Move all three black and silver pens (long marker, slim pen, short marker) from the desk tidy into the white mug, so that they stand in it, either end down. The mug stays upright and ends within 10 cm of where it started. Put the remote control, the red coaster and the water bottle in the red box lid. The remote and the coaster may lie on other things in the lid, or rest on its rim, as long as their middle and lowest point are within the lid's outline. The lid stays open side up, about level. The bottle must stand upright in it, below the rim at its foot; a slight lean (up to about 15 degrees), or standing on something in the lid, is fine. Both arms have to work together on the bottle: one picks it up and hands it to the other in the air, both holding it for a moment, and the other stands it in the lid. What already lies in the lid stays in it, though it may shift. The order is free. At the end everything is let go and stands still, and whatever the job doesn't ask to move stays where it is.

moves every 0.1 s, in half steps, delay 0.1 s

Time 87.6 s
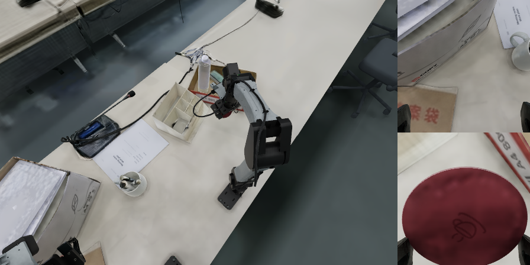C564 R531680362496598519585494553089 L414639229462581544576501565092

R535512583502534506490
R534512581501534507490
R534514581499534506490
R535516583499534506490
R535518580499536506490
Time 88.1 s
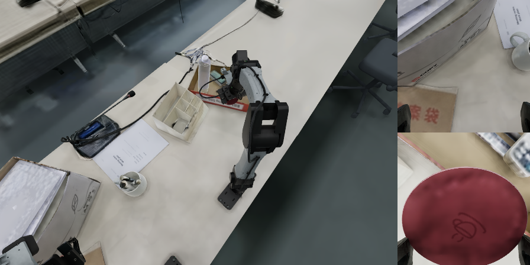C564 R538678380497597524594494535089 L414639229462581544576501565092

R537520576498536507490
R539520575498536507490
R539522575497536505490
R539524575497536505490
R538528577497538505490
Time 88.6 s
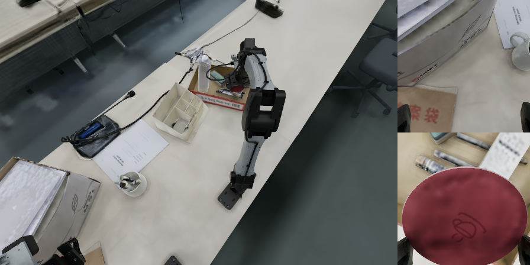C564 R546677397498596527599497515089 L414639229462581544576501565092

R540530576497538505490
R534552563493532504490
R527570545487526503490
R520578530486522502490
R516572523486518502490
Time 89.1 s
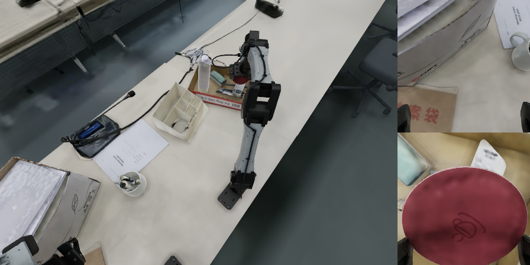C564 R552682410499597525600501499089 L414639229462581544576501565092

R516556516489514499490
R512550511490512498490
R508550504490510498490
R507554499489508499490
R506556498487506497490
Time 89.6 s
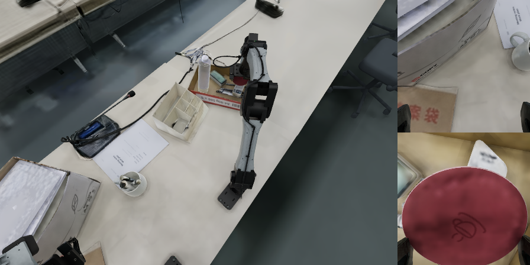C564 R553687412499597522600502495088 L414639229462581544576501565092

R506556498487506497490
R506554498489506499490
R506552498490506498490
R506544498490506498490
R506542498490506498490
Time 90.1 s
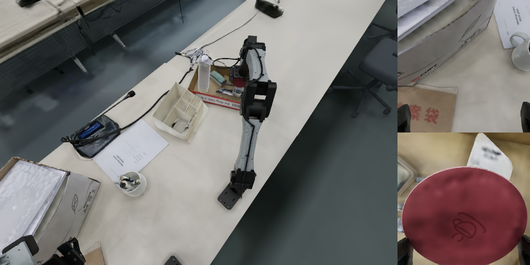C564 R553690412499598520600502494088 L414639229462581544576501565092

R506542498492504496490
R506538498492504496490
R506538495492504496490
R506538498492504496490
R505534496493504498490
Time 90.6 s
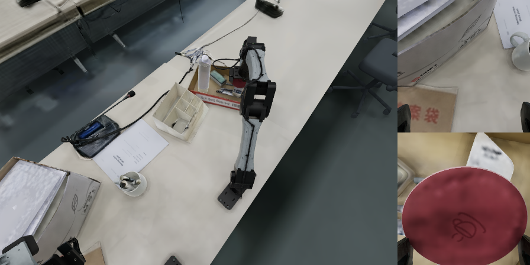C564 R553692412500598518600502494088 L414639229462581544576501565092

R503524497494504499490
R502510499
hold
hold
hold
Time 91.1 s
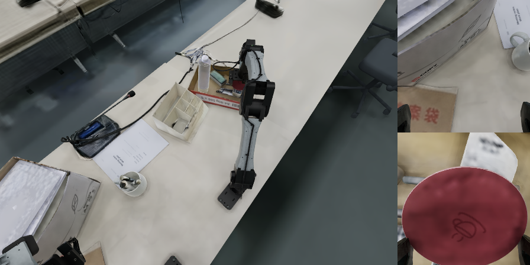C564 R554695412500599516600501492088 L414639229462581544576501565092

hold
R500500500500500500514
R500500500500500500510
R500500500500500500509
hold
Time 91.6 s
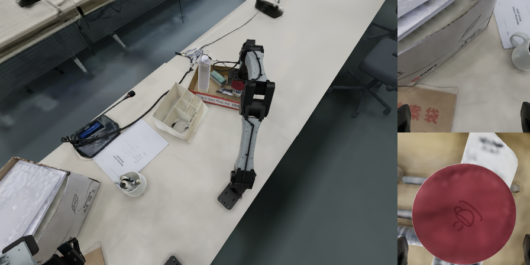C564 R554695412500599516600501492097 L414639229462581544576501565092

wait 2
R500462500507500499500
R500424497514500498500
R499380480520500499500
R496338461527500498500
R497358466524500498500
R497364453524500498500
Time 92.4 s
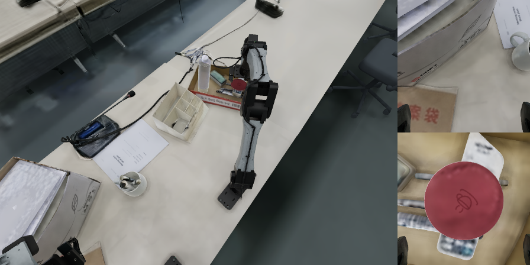C564 R553683410501597523600501492097 L414639229462581544576501565092

R494384437517500499500
R495420447512500498500
R497440469510500499500
R499468480
R500486484
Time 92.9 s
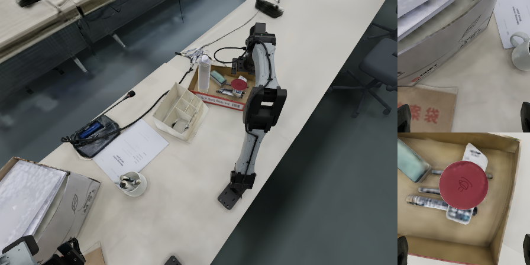C564 R553666404502594533600501492097 L414639229462581544576501565092

R498488486
R498488486
R500484487
R499482490
R501484494
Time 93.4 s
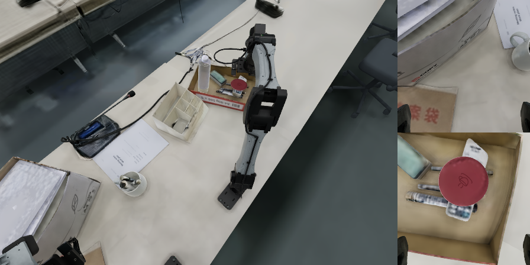C564 R553666402502595532600501492097 L414639229462581544576501565092

R499492498
hold
R500504500
R500504500
R500504500
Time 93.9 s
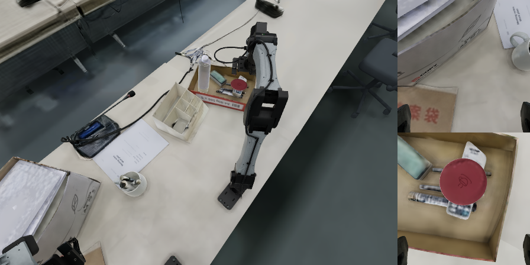C564 R553664402502594534600501492097 L414639229462581544576501565092

hold
hold
hold
hold
hold
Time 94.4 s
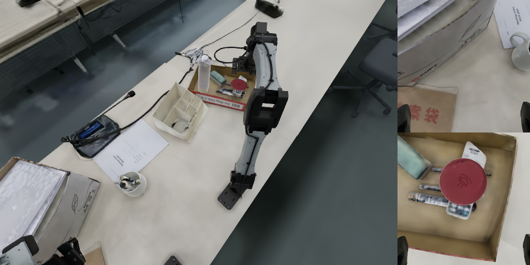C564 R553664402502594534600501492097 L414639229462581544576501565092

hold
hold
hold
hold
hold
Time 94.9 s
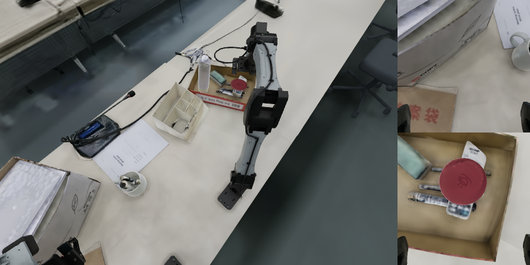C564 R553664402502594533600501492097 L414639229462581544576501565092

done
